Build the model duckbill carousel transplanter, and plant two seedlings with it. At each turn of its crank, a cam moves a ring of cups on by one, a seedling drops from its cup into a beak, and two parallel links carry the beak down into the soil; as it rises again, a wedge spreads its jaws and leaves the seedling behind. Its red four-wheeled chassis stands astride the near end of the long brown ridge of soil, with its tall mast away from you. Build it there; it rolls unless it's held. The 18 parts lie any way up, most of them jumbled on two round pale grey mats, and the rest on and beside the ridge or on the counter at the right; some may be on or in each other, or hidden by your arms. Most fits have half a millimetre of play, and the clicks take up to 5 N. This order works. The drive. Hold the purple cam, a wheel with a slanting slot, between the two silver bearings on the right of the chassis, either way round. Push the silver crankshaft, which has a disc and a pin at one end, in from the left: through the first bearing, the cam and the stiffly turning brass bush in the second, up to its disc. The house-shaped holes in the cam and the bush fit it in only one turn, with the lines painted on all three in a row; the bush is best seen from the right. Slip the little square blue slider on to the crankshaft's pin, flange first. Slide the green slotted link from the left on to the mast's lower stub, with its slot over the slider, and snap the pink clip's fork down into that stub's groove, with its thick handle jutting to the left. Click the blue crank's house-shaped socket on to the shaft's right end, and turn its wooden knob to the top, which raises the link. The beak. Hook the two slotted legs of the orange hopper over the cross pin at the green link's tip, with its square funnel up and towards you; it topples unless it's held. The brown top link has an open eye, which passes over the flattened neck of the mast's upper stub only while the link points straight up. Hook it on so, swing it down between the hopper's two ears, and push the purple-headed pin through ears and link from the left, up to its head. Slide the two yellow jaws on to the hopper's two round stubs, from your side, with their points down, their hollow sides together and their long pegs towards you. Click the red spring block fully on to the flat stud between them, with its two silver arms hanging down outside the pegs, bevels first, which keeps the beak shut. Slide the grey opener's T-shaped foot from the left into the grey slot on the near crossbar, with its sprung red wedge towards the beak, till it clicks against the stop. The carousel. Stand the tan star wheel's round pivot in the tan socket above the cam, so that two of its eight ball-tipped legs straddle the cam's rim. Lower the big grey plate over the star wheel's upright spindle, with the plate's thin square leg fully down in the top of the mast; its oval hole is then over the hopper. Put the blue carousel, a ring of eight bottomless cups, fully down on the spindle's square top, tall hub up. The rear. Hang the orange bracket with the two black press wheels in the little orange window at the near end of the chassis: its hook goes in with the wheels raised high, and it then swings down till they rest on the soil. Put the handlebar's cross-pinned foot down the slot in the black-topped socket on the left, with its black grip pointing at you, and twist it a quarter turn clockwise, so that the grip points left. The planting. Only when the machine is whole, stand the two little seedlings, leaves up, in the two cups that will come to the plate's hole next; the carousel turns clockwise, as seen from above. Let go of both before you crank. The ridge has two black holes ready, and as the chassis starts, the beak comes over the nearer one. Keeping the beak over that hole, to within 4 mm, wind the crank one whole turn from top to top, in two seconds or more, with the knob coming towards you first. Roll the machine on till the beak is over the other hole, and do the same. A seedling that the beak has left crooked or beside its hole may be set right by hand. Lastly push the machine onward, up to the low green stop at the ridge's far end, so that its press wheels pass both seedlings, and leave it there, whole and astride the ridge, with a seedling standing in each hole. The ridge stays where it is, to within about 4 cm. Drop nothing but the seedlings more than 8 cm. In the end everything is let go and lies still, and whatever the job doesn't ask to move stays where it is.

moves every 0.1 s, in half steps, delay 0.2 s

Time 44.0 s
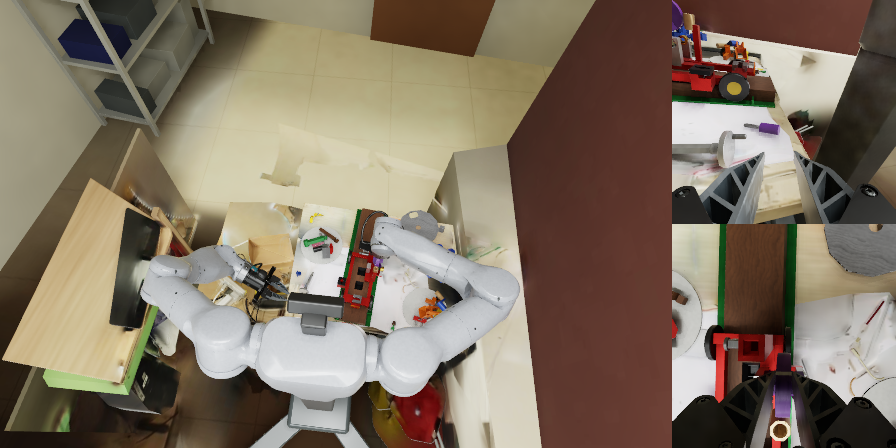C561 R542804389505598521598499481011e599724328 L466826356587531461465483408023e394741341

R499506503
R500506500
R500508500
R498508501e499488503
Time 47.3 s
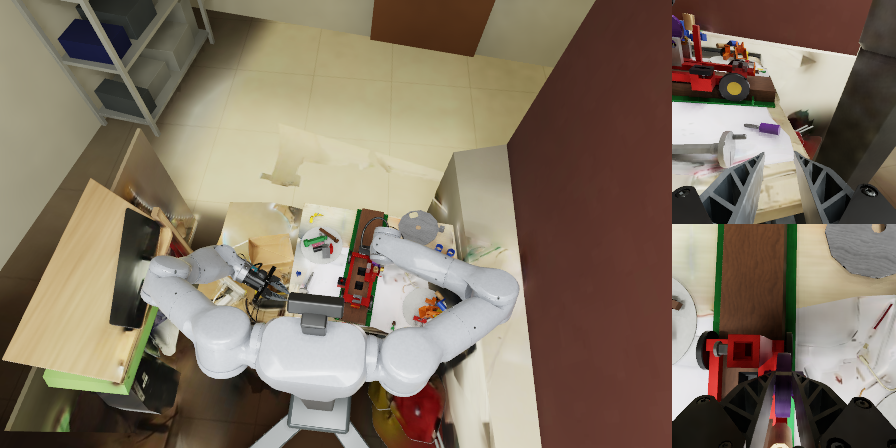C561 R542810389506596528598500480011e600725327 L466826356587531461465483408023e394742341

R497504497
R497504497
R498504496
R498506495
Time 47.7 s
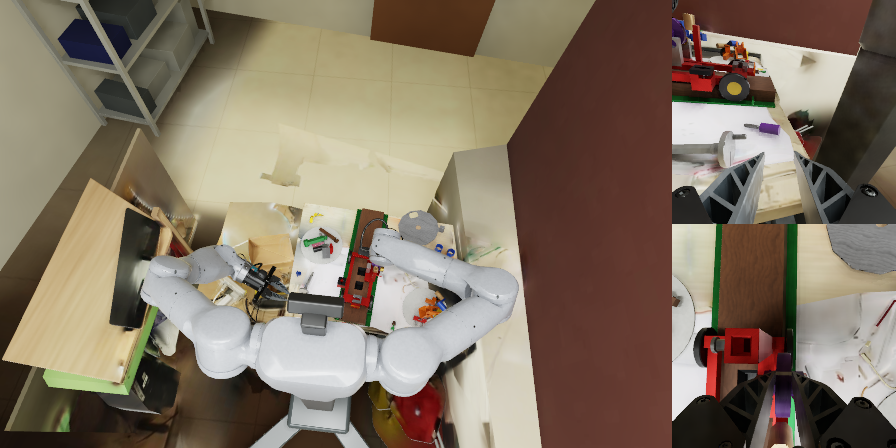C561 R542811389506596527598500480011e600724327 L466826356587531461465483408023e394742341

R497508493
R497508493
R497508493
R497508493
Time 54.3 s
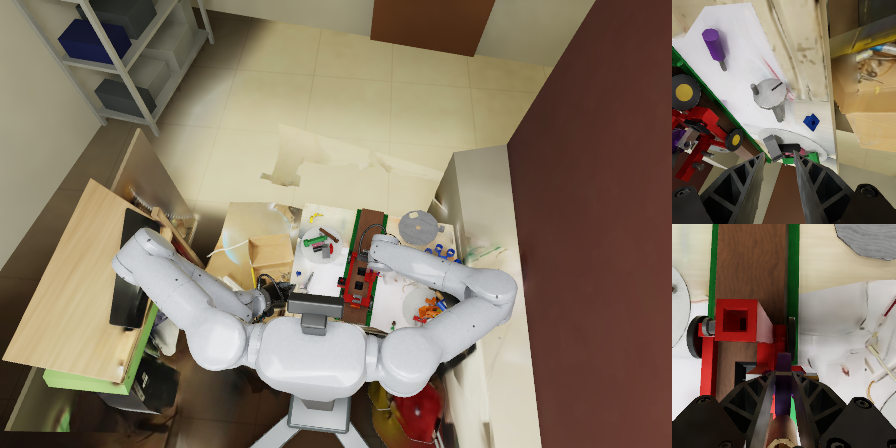C561 R541815386505596527598500480011e600726327 L470816368555564554417534545022e391712345

L494502507513534499500
L496502506513536501500
L498504505513536501500
L498504505511536500500
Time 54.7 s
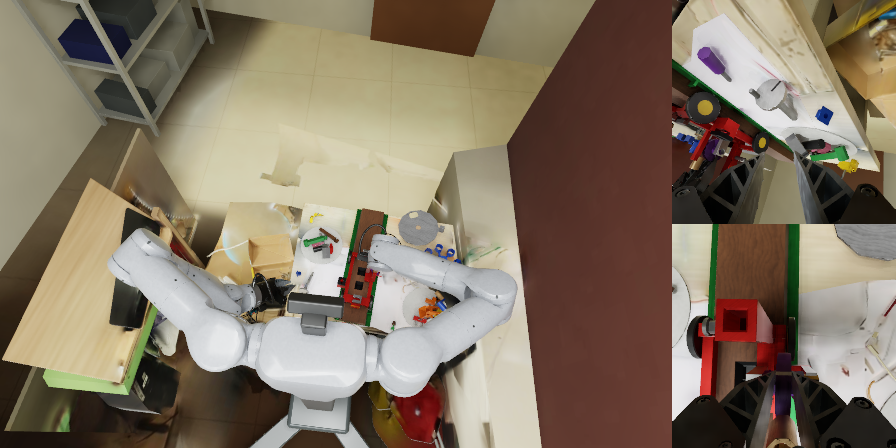C561 R541815386505596527598500480011e600726327 L470816368569557543433530568022e390710344

L497504503511538500500
L496504506511538500500
L498504505509538500500
L501504506509538500500
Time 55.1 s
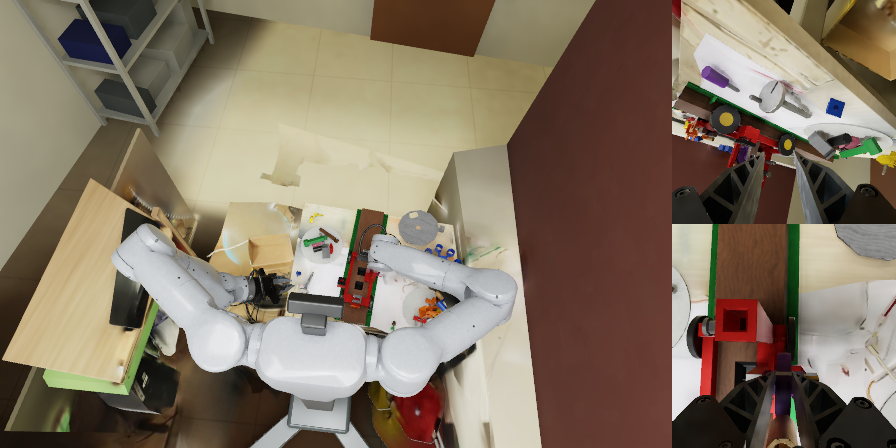C561 R541815386505596527598500480011e600726327 L470817369580553527454524586022e393709346

L501504506506538499500
L500506504504540500500e516512517
L501506506505538502500e516514517
L501508508504538500500
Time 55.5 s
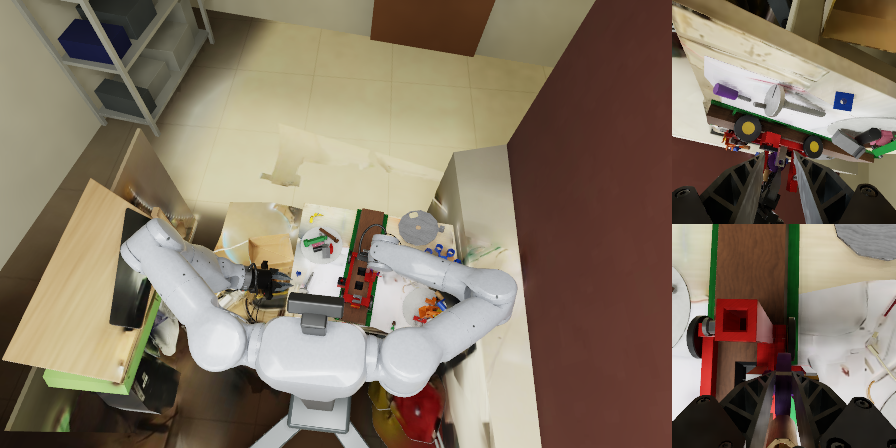C561 R541815386505596527598500480011e600726327 L470817369585552506481520596022e397709350

L502508505504540500500
L502510505503530501500
L503510503501522502500
L502510499501520502500
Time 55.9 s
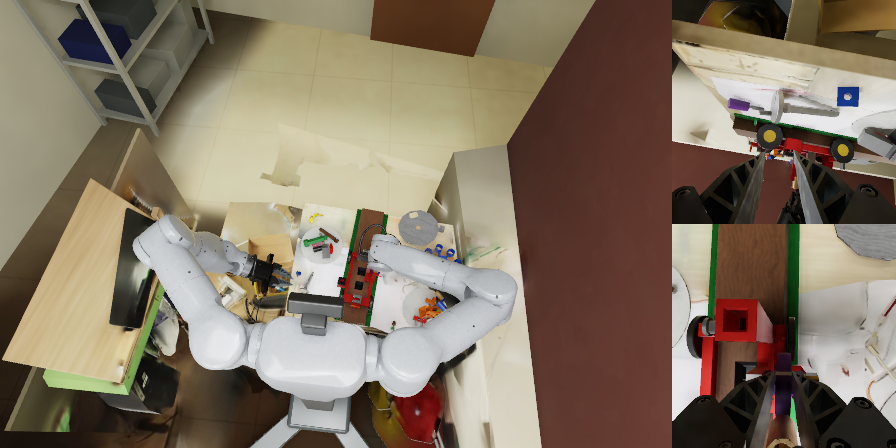C561 R541815386505596527598500480011e600726327 L470818370584552484508517598022e402712354

L501510502503520501500e509520505
L501510502501518502500e503522503
L502508504500512500500
L501508502500512500500
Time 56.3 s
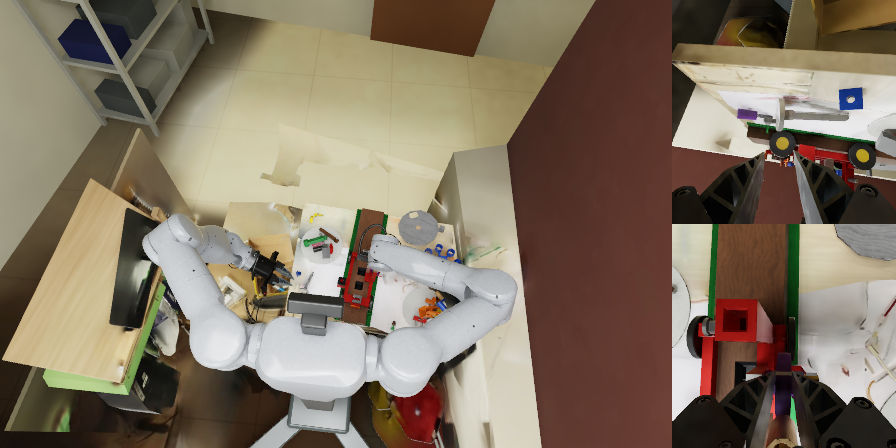C561 R541815386505596527598500480011e600726327 L470820370580553472522517596022e405715357

L502510499500514500500
L503510501501514502500
L503510501501514502500
L503504501500508500500e502514499
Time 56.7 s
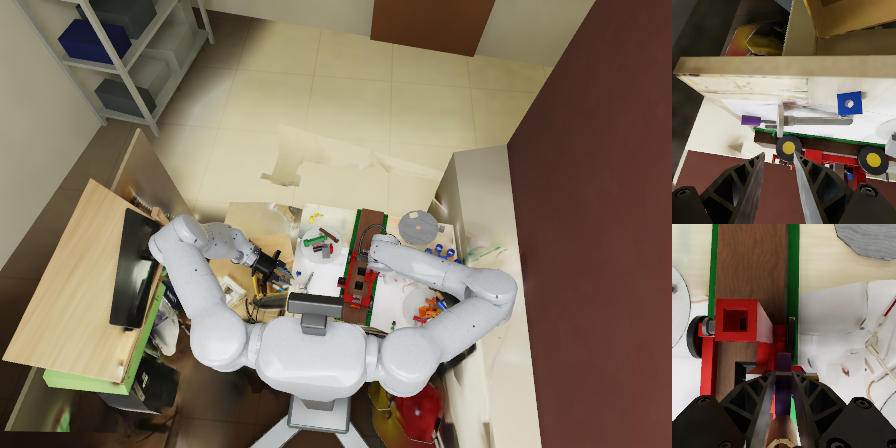C561 R541815386505596527598500480011e600726327 L470822370577553465531517594022e407718358

Le494510496
hold
hold
hold
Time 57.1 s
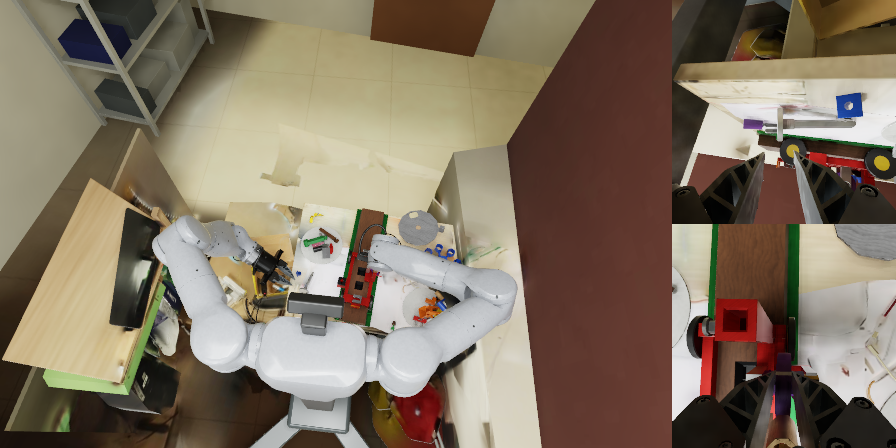C561 R541815386505596527598500480011e600726327 L471822370575554462535517592022e408720358

L506506495
L514510492
L517512490
L517510490
L516508491
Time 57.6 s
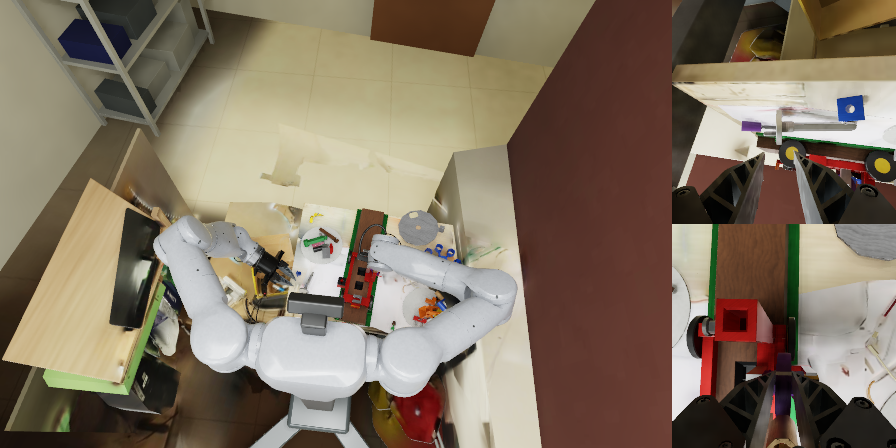C561 R541815386505596527598500480011e600726327 L472824370575554462535516592022e409721359

L512504492
L510504493e493510494
L510506493e493512494
L511504495
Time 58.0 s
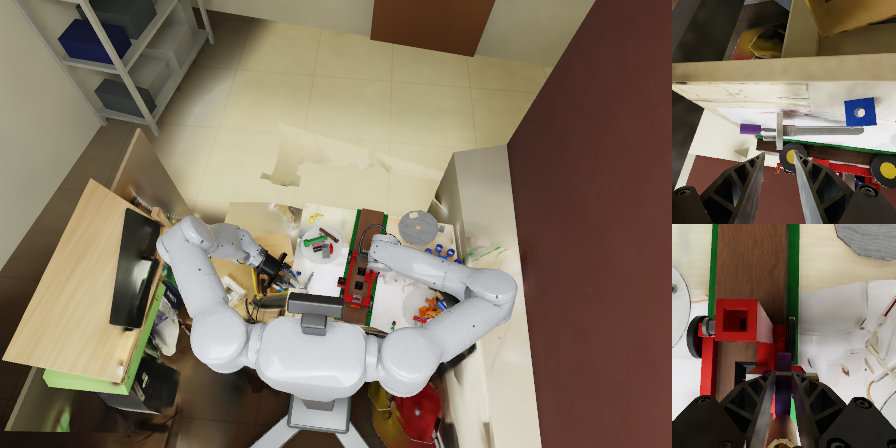C561 R541815386505596527598500480011e600726327 L474825368575554462535517592022e410722359

L511504495
L511504495
L510504493
L510504493
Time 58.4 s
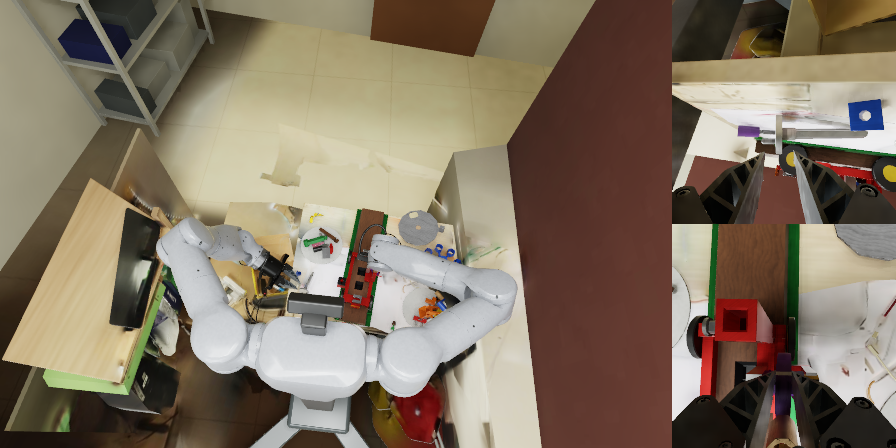C561 R541815386505596527598500480011e600726327 L475826368575554462535517592022e409723359

L510504493
L510504493
L508502494
L508502494
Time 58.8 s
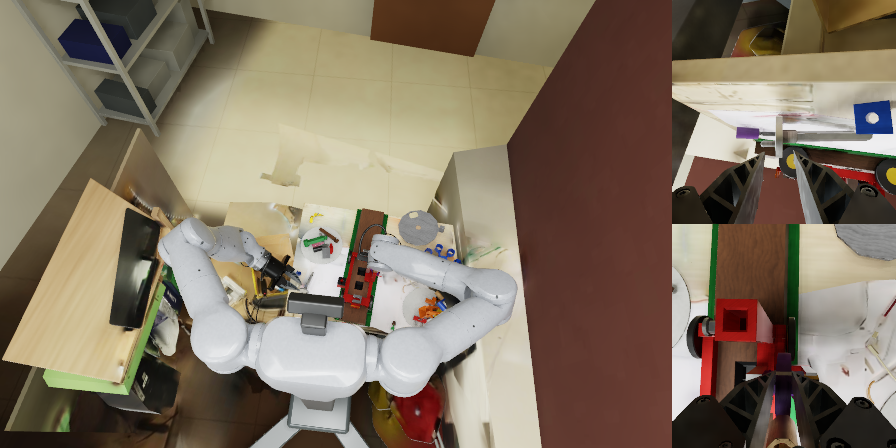C561 R541815386505596527598500480011e600726327 L477827367575554462535517592022e410724359

L509504496e496508495
L510504493e496510495
L509502496
L507504497
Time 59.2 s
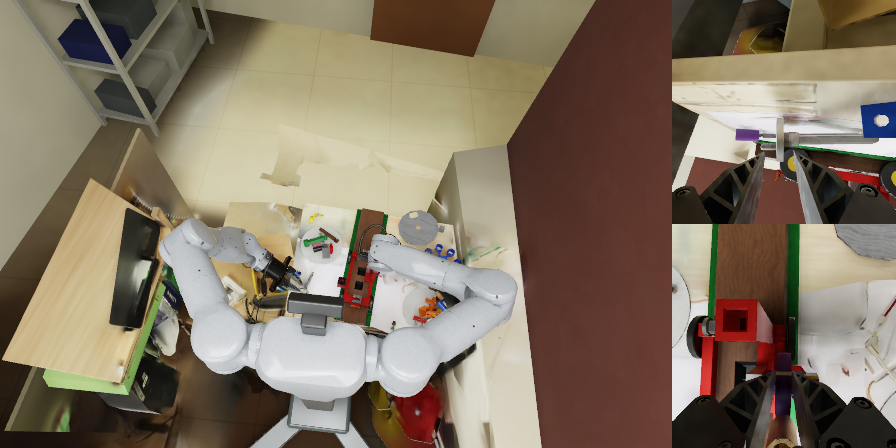C561 R541815386505596527598500480011e600726327 L478828366575554462535517592022e410725359

L505502498
L504500498
hold
L504500498500502500478
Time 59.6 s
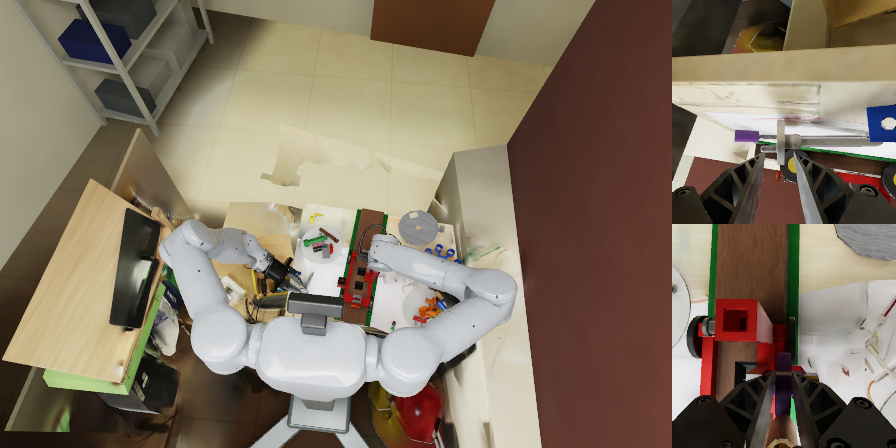C561 R541815386505596527598500480011e600726327 L479829366575554462535517592022e410725359

L504500498500502500478
L502500499500500500491
hold
hold
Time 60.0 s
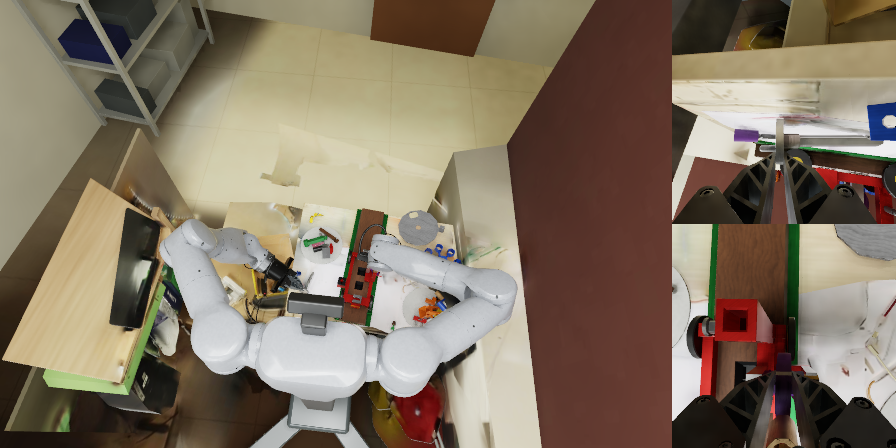C561 R541815386505596527598500480011e600726327 L479829366575554461535517592005e410725359

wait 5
L503472501
L504444500499498498496
L515452509495492494496
L522476510491488491496
L527488506491488491496
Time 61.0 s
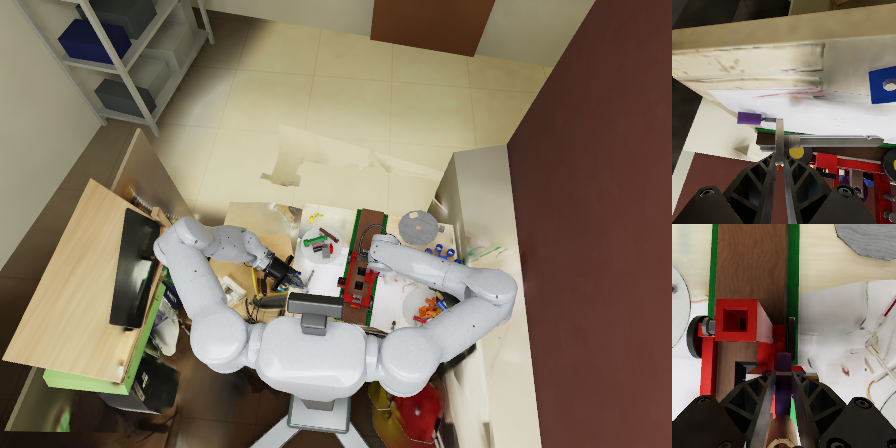C561 R541815386505596527598500480011e600726327 L480823366576552462534518592005e408722358

L525490506490488492496
L518492505492492493496
L518494507492492493496
L524490509491488491496
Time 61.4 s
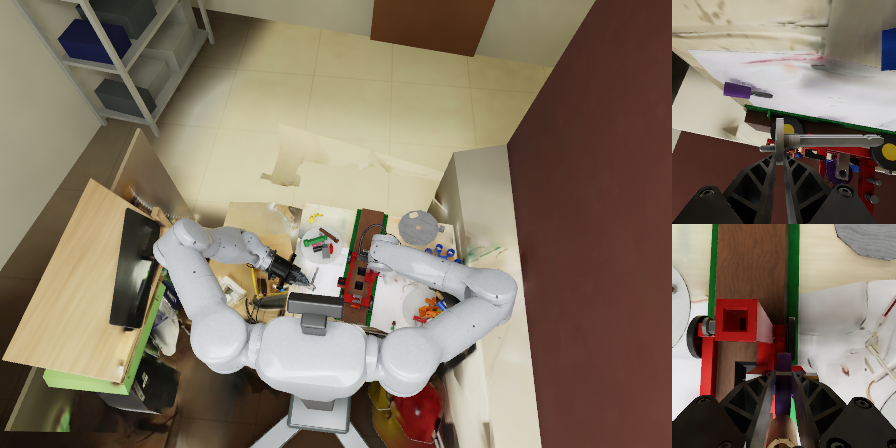C561 R541815386505596527598500480011e600726327 L485819367582545466527522594005e407723358

L526492508491488491496
L527492507490488492496
L518494505493492494496
L518492505495492494496
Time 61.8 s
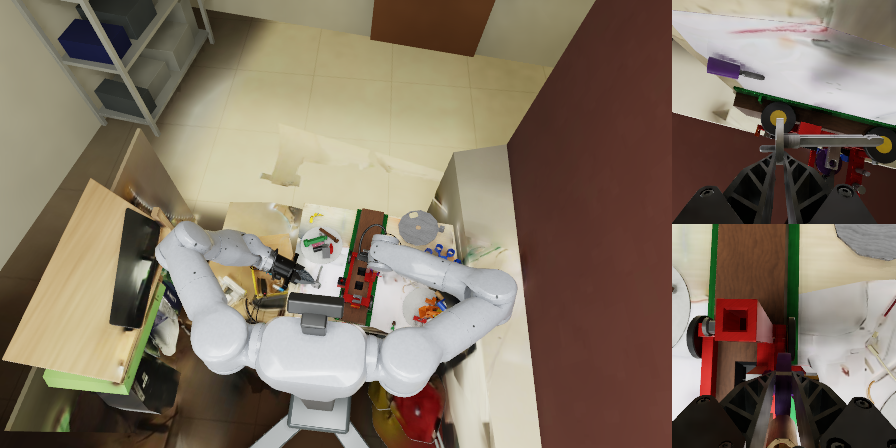C561 R541815386505596527598500480011e600726327 L490818369588538470520527594005e407726357

L522486510491490491496
L524484509489488490496
L524486509489488490496
L513492505493492494496
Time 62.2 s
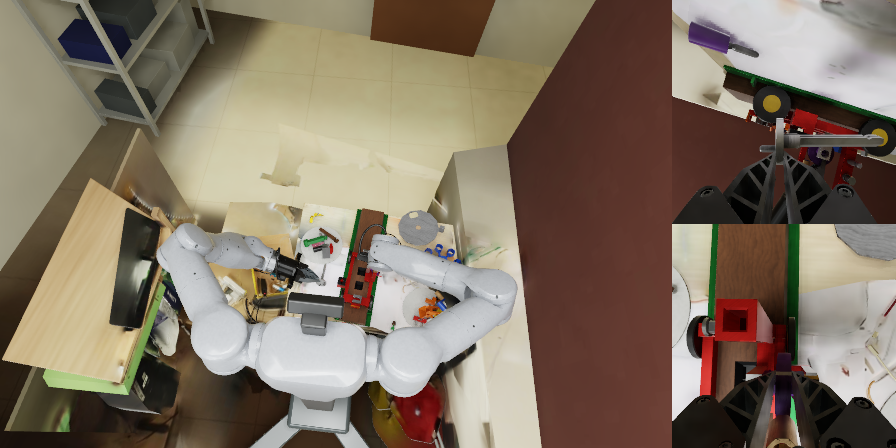C561 R541815386505596527598500480011e600726327 L494815371592531475515531594005e407728357

L520482511489488490496
L534466522481478482496
L538460522478476481496
L534458522477476482496
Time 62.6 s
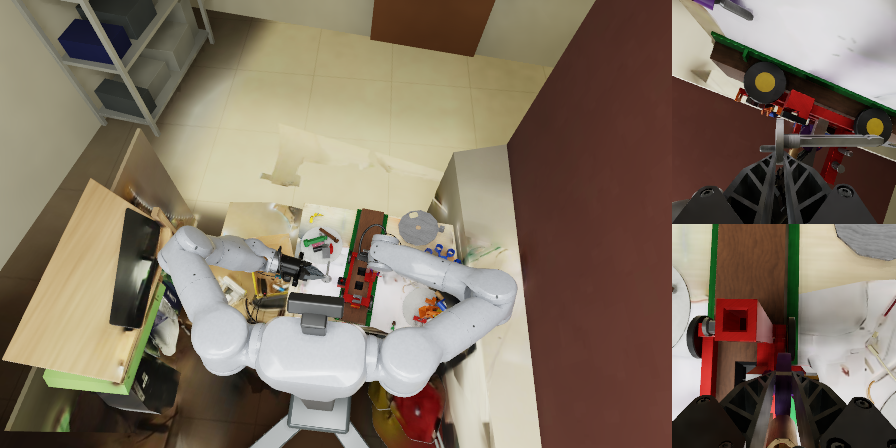C561 R541815386505596527598500480011e600726327 L499812374596523482508539592005e407731356

L530456528476476480496
L526458530476476480496
L522460530476476480496
L518460529476476480496
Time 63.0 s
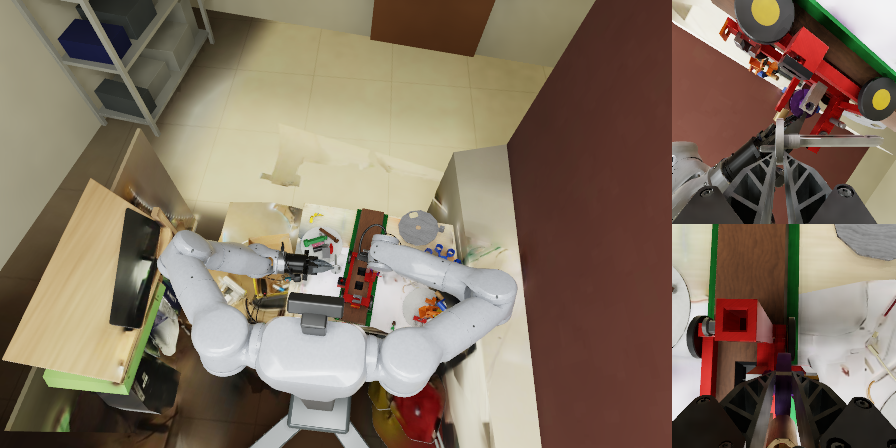C561 R541815386505596527598500480011e600726327 L505804379599509495499552586005e406733355

L514464531477476482496
L512464532477476482496
L508466533474478481496
L504470533474478481496
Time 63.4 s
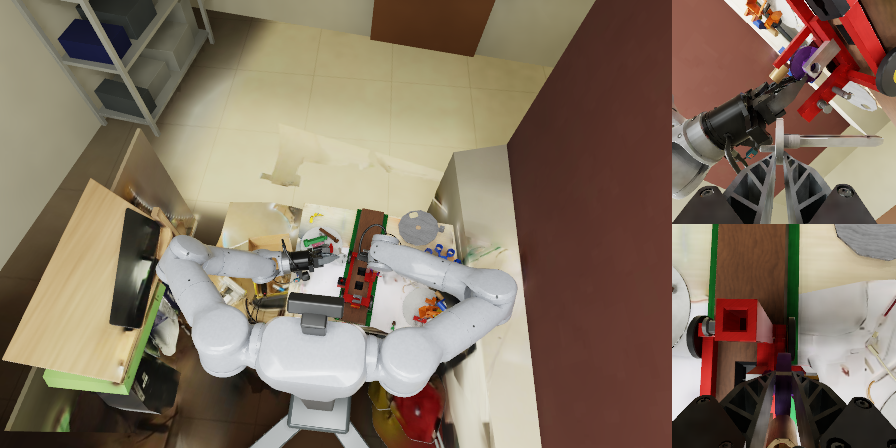C561 R541815386505596527598500480011e600726327 L509795386599495515492568572005e404737352

L498474536476478480496
L498476534474478481496
L496480530477480484496
L494484527480482485496
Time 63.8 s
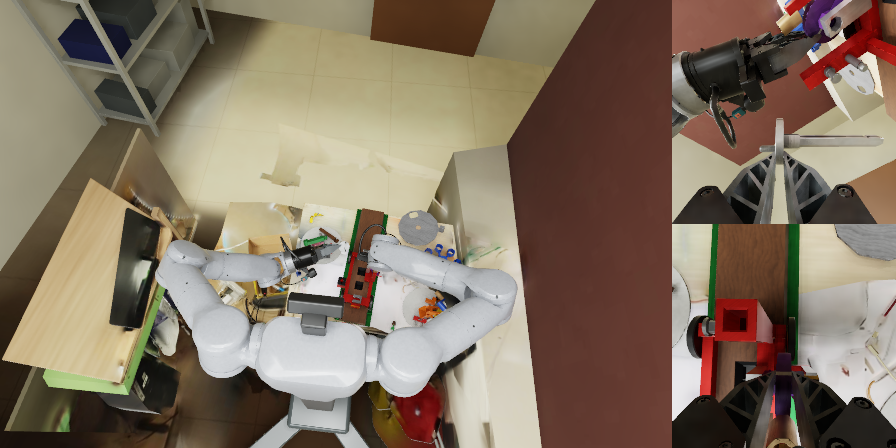C561 R541815386505596527598500480011e600726327 L510790394593487533492582556005e403739350

L495488522484486488496
L492490521482486488496
L489490525481482487496
L491492519484486488496
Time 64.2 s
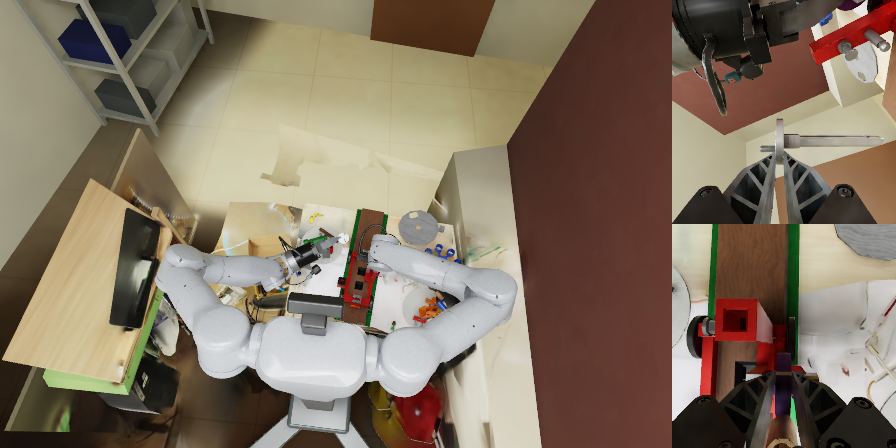C561 R541815386505596527598500480011e600726327 L509787400587484547494590543005e402741348

L491496519484486488496
L485496524478484486496
L488498518484486488496
L487498519484486488496
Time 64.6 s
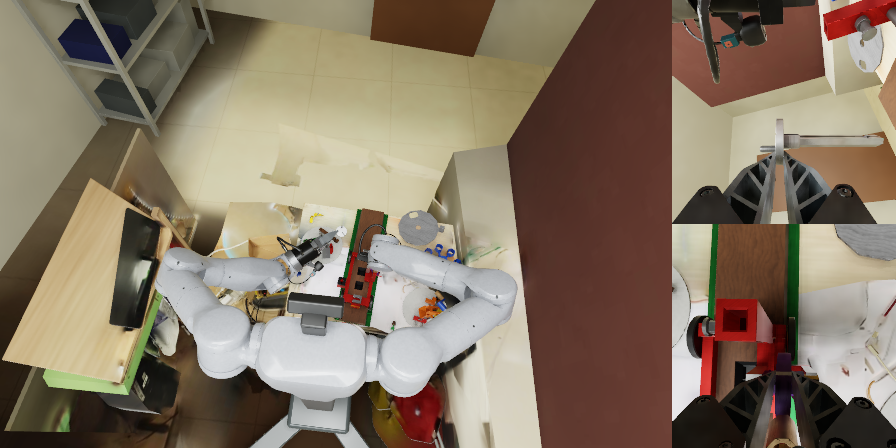C561 R541815386505596527598500480011e600726327 L506786405579483559499596529005e401743347

L483502521478482486496
L489500514484488489496
L488504512483488490496
L480506520476482486496
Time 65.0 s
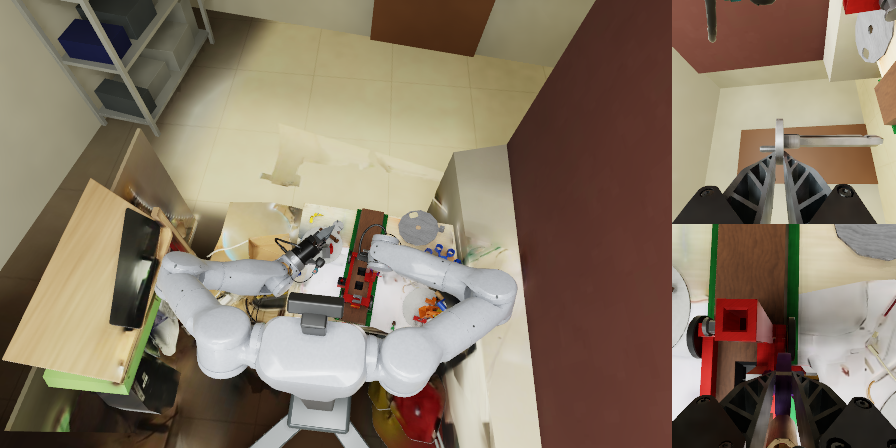C561 R541815386505596527598500480011e600726327 L503786409571485569505599516005e400745345

L486502513484486489496
L485506511484488489496
L478512514478484486496
L484510509484488489496
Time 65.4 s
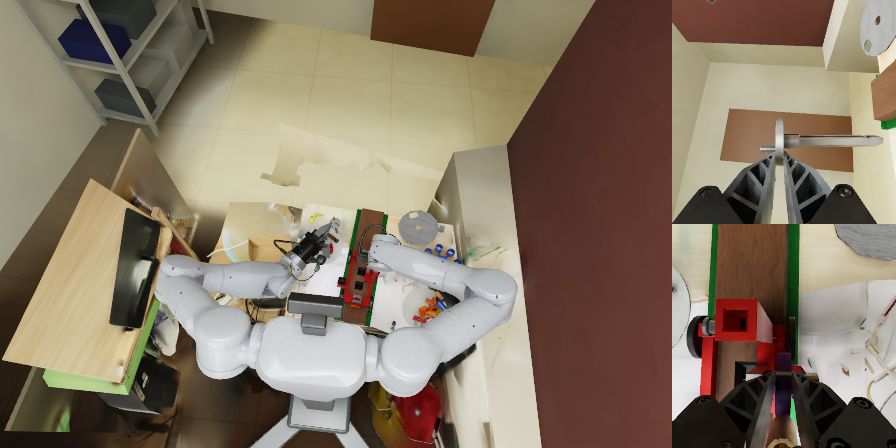C561 R541815386505596527598500480011e600726327 L500787412563490577512599503005e399747343

L485510507483488490496
L478514510477482488496
L485510507484486489496
L486514502484488489496
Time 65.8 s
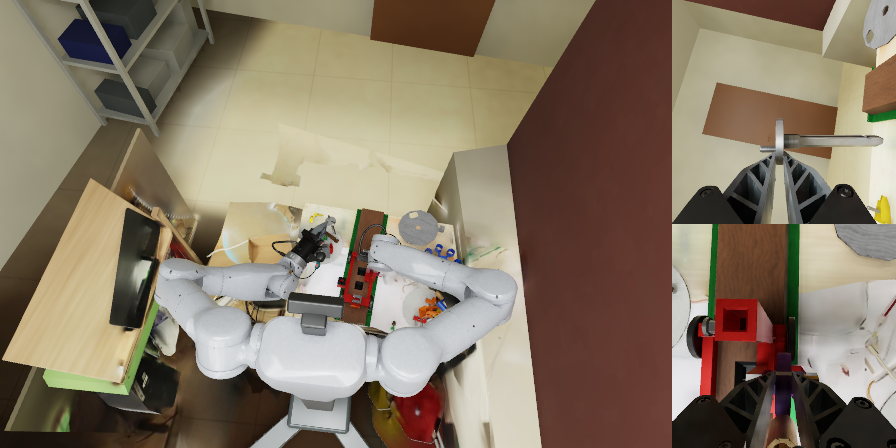C561 R541815386505596527598500480011e600726327 L497790414554497584521597490005e399748341

L481518502479486487496
L486514502483488490496
L485516500483488490496
L482520499480486489496
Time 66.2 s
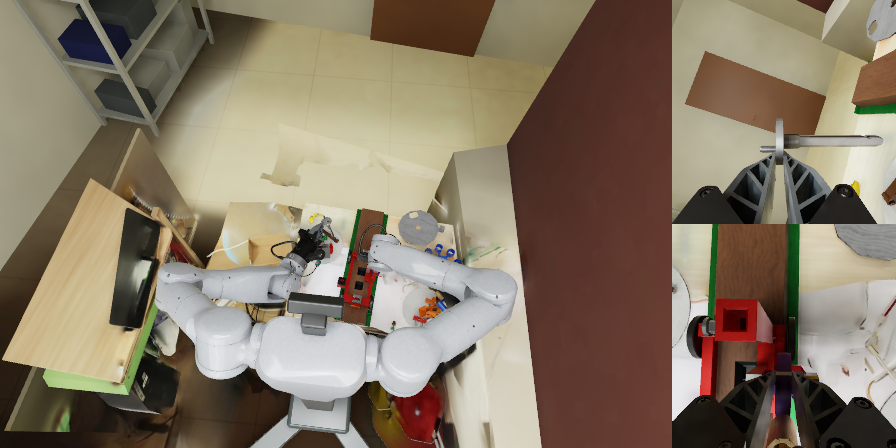C561 R541815386505596527598500480011e600726327 L493793414546505589530593479005e398750339

L485518496483486490496
L485516496483486490496
L486522493480486489496
L488518492481488491496
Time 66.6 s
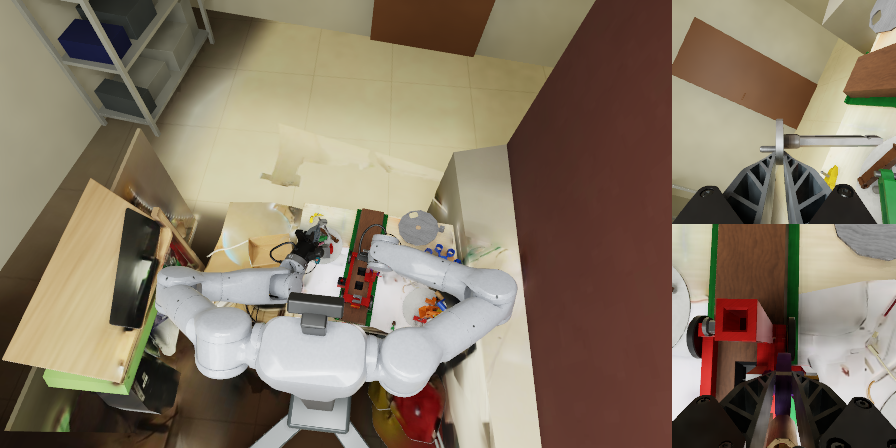C561 R541815386505596527598500480011e600726327 L490797414538515591539587470005e398752337

L489520490481488491496
L488520488481488491496
L487522486481488491496
L491512491489492494496
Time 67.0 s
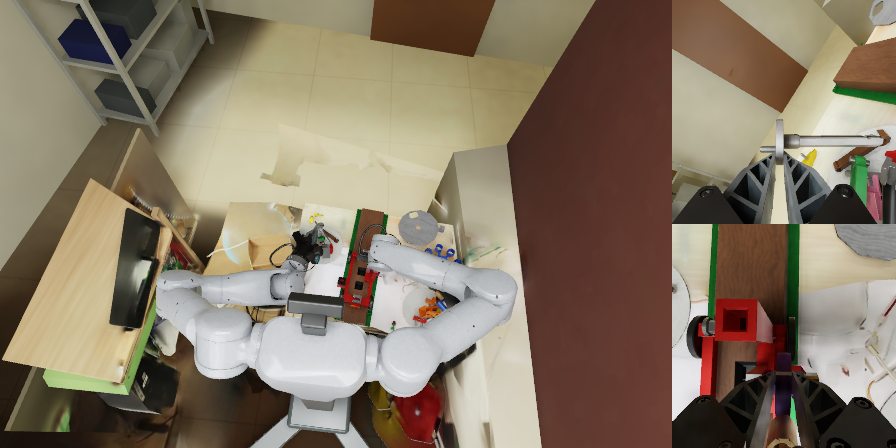C561 R541815386505596527598500480011e600726327 L487802412531526591548579461005e398754336

L491512491489492494496
L489520485483490492496
L488520483482488493496
L491514489487492495496
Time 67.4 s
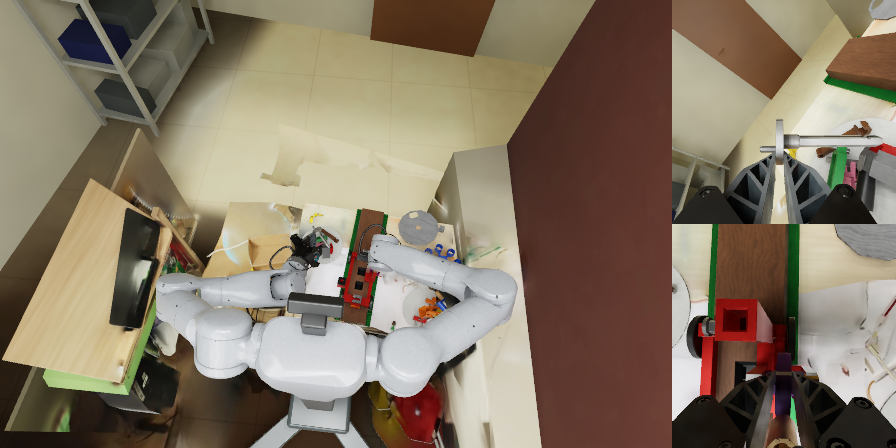C561 R541815386505596527598500480011e600726327 L486806410527535590555571456005e397755334

L494512487489492494496
L492518482484490494496
L495520478483490492496
L497514484486492493496
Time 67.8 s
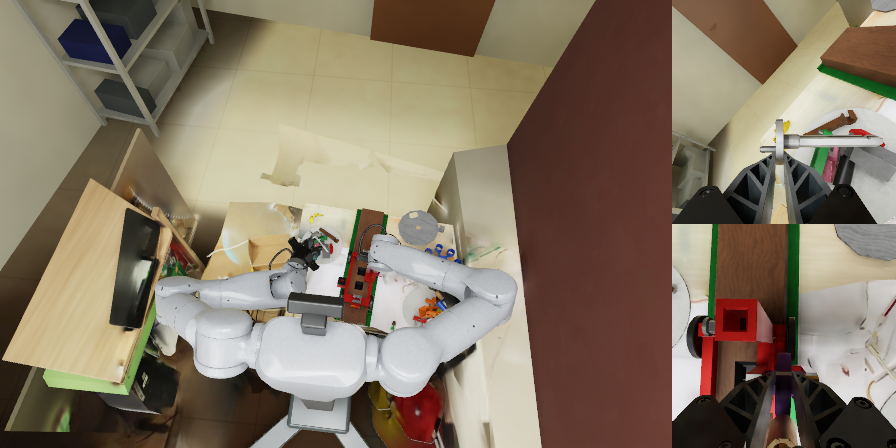C561 R541815386505596527598500480011e600726327 L484810407522544587561564452005e397756332

L498514481487492495496
L497514479485492496496
L499518474482492495496
L498514477484490494496
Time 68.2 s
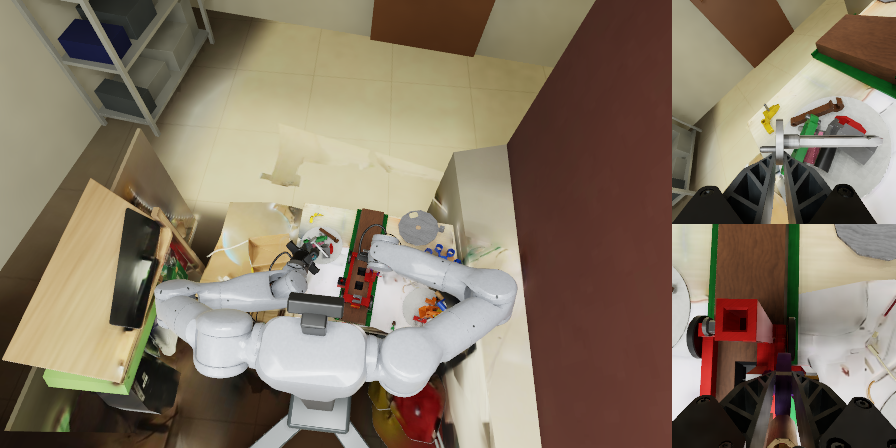C561 R541815386505596527598500480011e600726327 L482813403519553583566555450005e397758330

L500514476486492493496
L499514474484492494496
L497514475484492494496
L500512476484492494496
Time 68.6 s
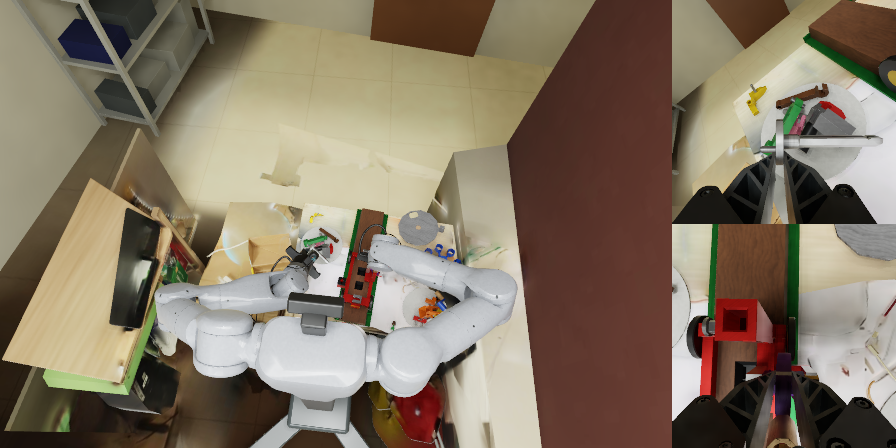C561 R541815386505596527598500480011e600726327 L482817397516562577572546448005e397759329

L501508482489496496496
L503506481492496497496
L500510476488494497496
L502512471485494496496e501498502
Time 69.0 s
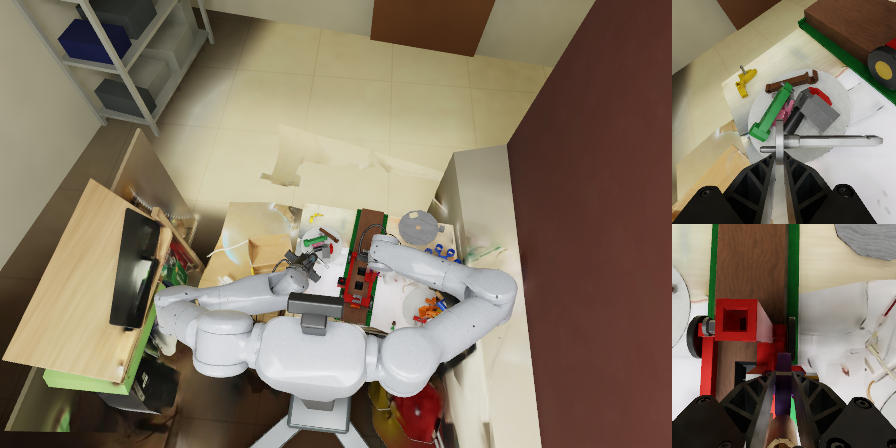C561 R541815386505596527598500480011e600726327 L481819393515568572576539447005e397760327

L503510472485494496496e500498504
L501508478488494497496
L500508480489494496496
L503510477489496496496
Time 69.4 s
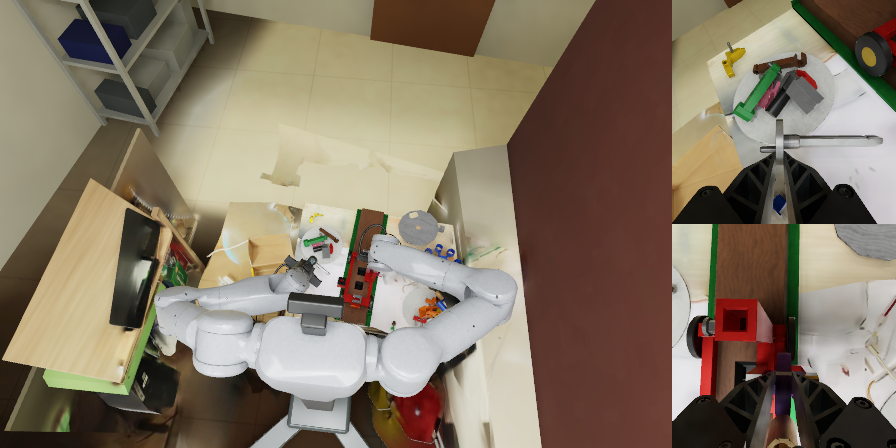C561 R541815386505596527598500480011e600726327 L481822387514575565579531447005e397761327

L503510477488496497496
L502510479488496497496
L501508482492496497496
L501508482492496497496
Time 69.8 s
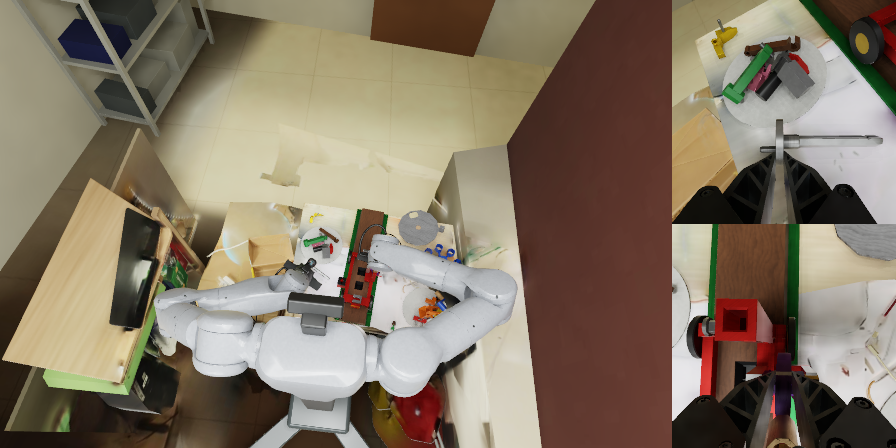C561 R541815386505596527598500480011e600726327 L481824383514580558582524448005e397761326

L502506486493496499496e501496506
L499508494e500494511
L503510497498500501496
L500514496
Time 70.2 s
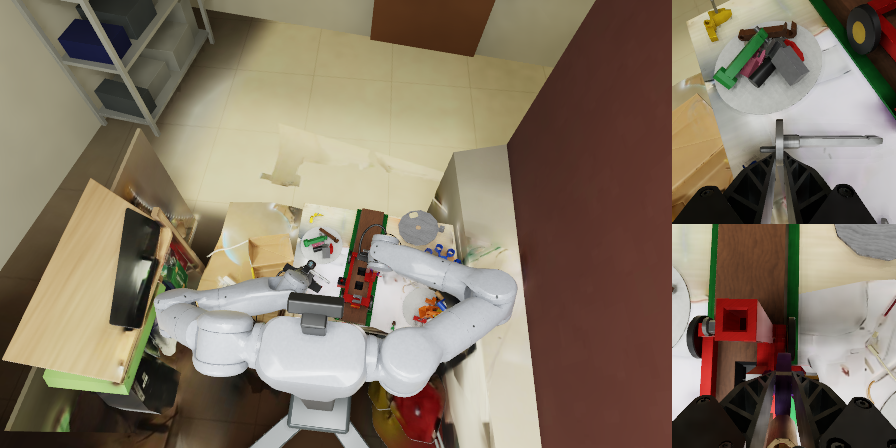C561 R541815386505596527598500480011e600726327 L481825380514583555584520449005e397761326

L499512498
L501512497497500499496
L500512496
L498512496
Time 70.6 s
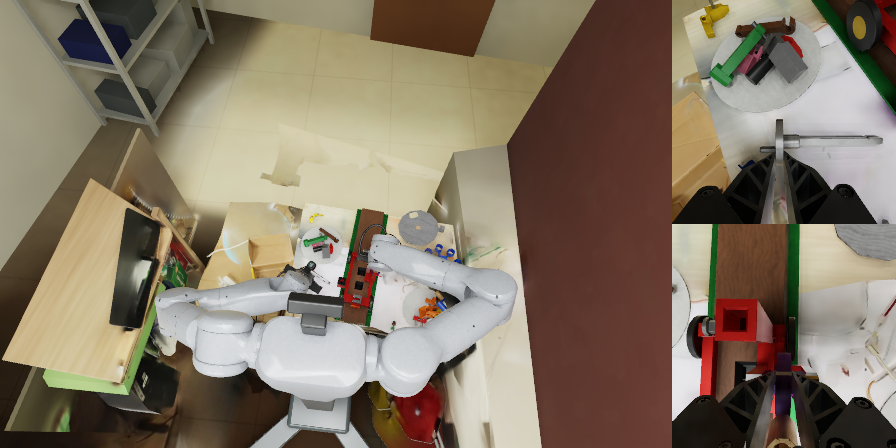C561 R541815386505596527598500480011e600726327 L482827379514583554584519449005e398761326

L498512496
L500512496
L500512496
L500512496
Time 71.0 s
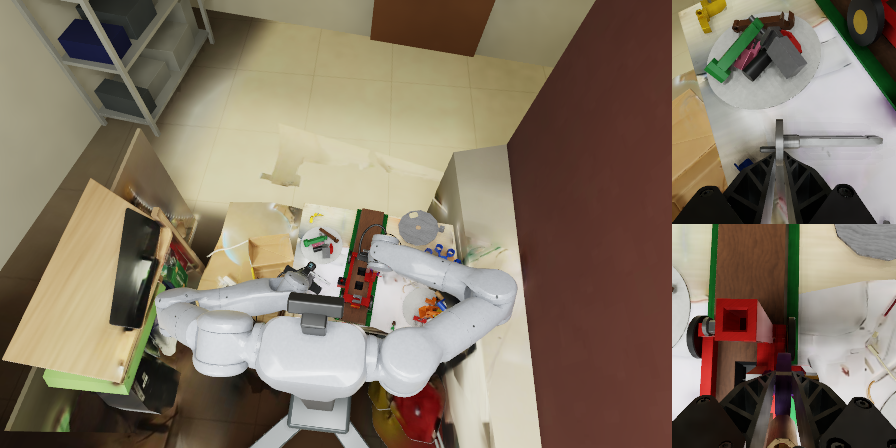C561 R541815386505596527598500480011e600726327 L481829379514583554584519449005e398761326

L500512496497500499496
L500512496
L498512496
L498512496
